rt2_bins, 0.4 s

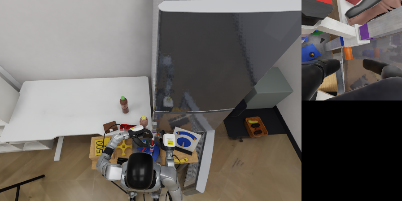R 309 -122 86, 59 41 -70, 78 -7 62, 38, tips -19 94 191, -19 147 197, -18 100 111, -38 101 107, -57 105 101. L 256 -31 121, -48 -81 -34, 85 -52 4, 62, tips 10 82 196, 11 160 199, 12 102 112, 31 108 109, 50 113 101. Camera -126 -32 1278, 53 0 -85, 4 -100 2

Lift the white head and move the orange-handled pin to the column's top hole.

0 136 134 115 120 128 131 166 128 128 128 128 128 128 128 128 128 128 128 128 128 128 128 128 129 128 127 128 129 110 128 128 128 128 128 128 128 128 128 128 128 128 128 128 128
